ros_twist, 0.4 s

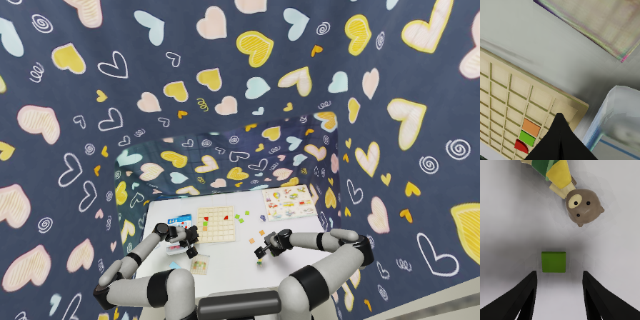R 313 -188 35, 1 0 -100, 90 44 1, 41. L 398 201 40, 14 -36 -92, -28 88 -38, 0. Camera -87 -1 1164, 67 -4 -74, -8 -100 -1

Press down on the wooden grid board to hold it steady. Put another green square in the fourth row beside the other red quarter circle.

right_twist: {linear: {x: -0.003, y: 0.000, z: -0.015}, angular: {x: 0.00, y: 0.00, z: 0.00}}
right_gripper: {position: 0.042}
left_twist: {linear: {x: 0.000, y: 0.000, z: -0.015}, angular: {x: 0.00, y: 0.00, z: 0.00}}
left_gripper: {position: 0.000}
